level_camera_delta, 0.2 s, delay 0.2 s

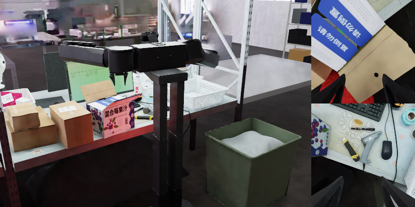R 8 551 2100, -28 94 20, 58 0 82, 63. L -222 544 1847, 4 100 2, 100 -4 -3, 61. Base. Camera 876, 0 34 94, 100 0 0

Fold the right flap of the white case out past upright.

R500500500500500500501 L475541543503445495499 B500500500
